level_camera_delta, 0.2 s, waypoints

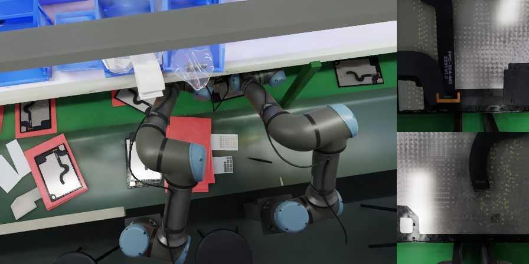R 291 1422 610, 1 100 -2, -24 2 97, 21. L 39 1421 549, 0 100 -3, 24 -3 -97, 23. Camera 1422, 0 97 22, 100 0 0

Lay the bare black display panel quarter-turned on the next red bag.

R496493500500500500501 L503492501501500500501
